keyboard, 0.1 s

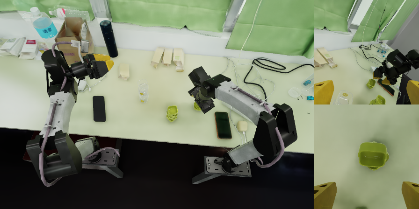R 225 751 427, 9 95 29, 57 19 -80, 72. L -176 518 471, 90 0 43, 37 -52 -77, 79. Camera 852, 2 88 48, 100 -2 0

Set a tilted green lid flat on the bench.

R> d1 f2 x1 L> x1
